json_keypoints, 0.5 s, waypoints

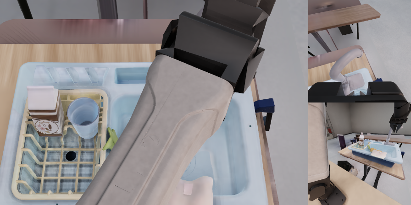R 458 -215 199, 72 -21 -66, -30 -95 -2, 11. Camera 98 -117 686, 51 0 -86, 0 -100 0
{"arm": {"points": [372.3, -189.8, 278.4, 463.0, -200.1, 199.0, 453.9, -229.6, 198.4]}}

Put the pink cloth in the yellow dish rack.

{"arm": {"points": [301.1, -94.6, 288.8, 369.0, -153.4, 202.5, 307.9, -180.0, 198.3]}}
